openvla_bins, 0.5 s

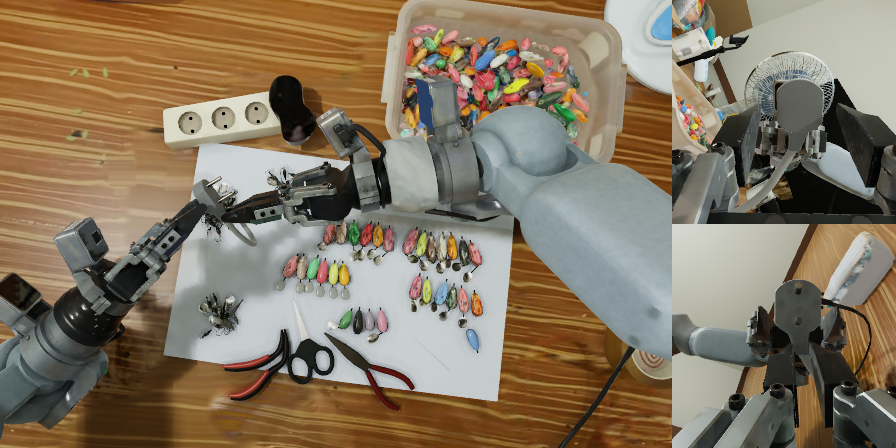R -105 -10 519, -98 22 1, -8 -39 92, 11. L -134 -19 512, 73 -65 -20, 3 33 -94, 50. Camera 748, 3 -10 -99

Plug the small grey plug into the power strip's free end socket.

128 128 128 128 128 128 0 129 128 128 128 128 128 125
